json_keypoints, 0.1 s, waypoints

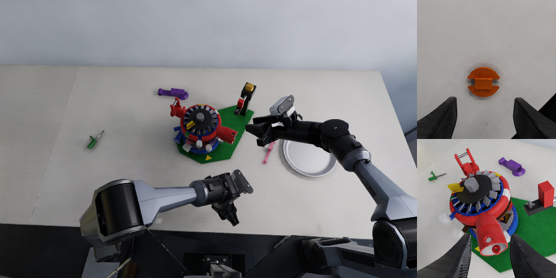R 331 -90 235, 38 76 -53, 74 -59 -33, 35. L 127 -6 58, 0 1 -100, -83 -56 0, 51. Camera -17 24 871, 42 2 -91, 5 -100 0
{"right": {"points": [285.4, -181.1, 297.6, 310.5, -73.4, 243.5, 351.2, -106.0, 225.6]}, "left": {"points": [127.2, -7.3, 178.2, 97.7, -25.6, 58.1, 156.4, 13.5, 58.4]}}

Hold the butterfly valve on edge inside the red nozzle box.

{"right": {"points": [284.5, -181.4, 296.0, 308.5, -73.3, 242.2, 350.3, -105.5, 224.8]}, "left": {"points": [131.3, -8.5, 179.4, 102.1, -27.6, 59.2, 160.7, 12.7, 59.6]}}
